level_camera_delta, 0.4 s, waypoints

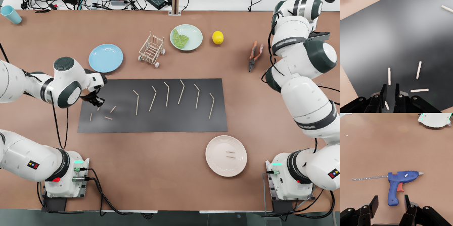R 697 924 625, 14 74 -66, -98 0 -21, 54. L -374 952 413, 0 100 0, 93 0 -38, 20. Camera 1017, 0 93 36, 100 0 0

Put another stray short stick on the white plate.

R500500500500500500499 L493528509499503499501
